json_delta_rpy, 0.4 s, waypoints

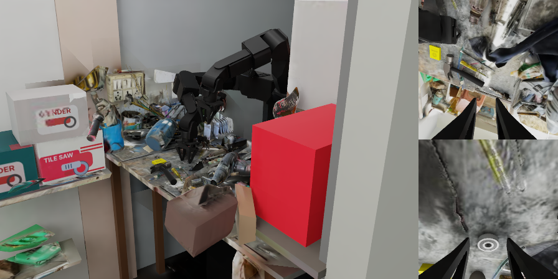R 507 73 15, 12 5 -99, -25 97 2, 47. L 514 253 254, 6 -16 -98, -34 93 -17, 23. Camera 1378 1548 740, -53 -78 -34, -83 56 0

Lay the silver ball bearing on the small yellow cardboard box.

{"right": {"position": {"x": 1.9, "y": 0.6, "z": -3.4}, "rotation": {"roll": -0.7, "pitch": -0.3, "yaw": 0.3}, "grip": 0.46}, "left": {"position": {"x": 0.0, "y": 0.0, "z": 0.5}, "grip": 0.22}}
